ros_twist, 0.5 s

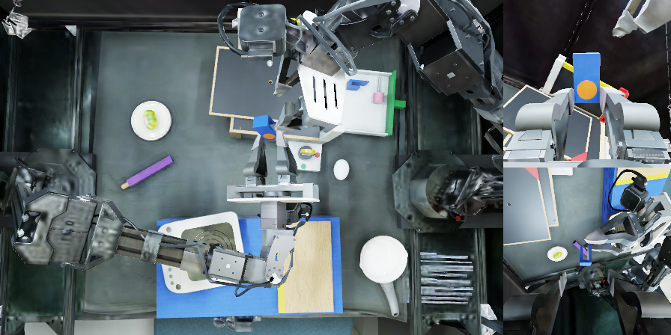R 118 -48 379, -25 43 -87, -95 4 30, 51. L 89 -40 303, 99 -2 -10, 3 -89 46, 25. Camera -4 5 848, 8 -2 -100, 0 -100 2

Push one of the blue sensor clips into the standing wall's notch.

right_twist: {linear: {x: 0.000, y: -0.009, z: 0.004}, angular: {x: 0.00, y: -0.04, z: -0.02}}
right_gripper: {position: 0.052}
left_twist: {linear: {x: 0.004, y: -0.007, z: 0.002}, angular: {x: 0.04, y: 0.01, z: 0.02}}
left_gripper: {position: 0.000}
